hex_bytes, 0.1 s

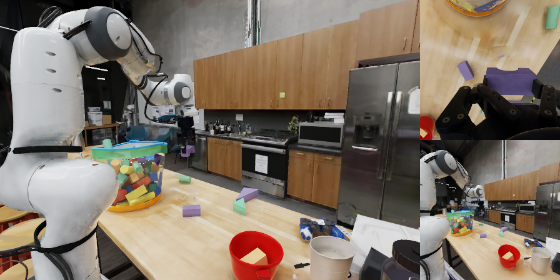R -112 203 951, 2 100 7, 34 -7 94, 72. Camera 459, -1 16 99, 100 3 0

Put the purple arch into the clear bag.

9058087547F4807816A50
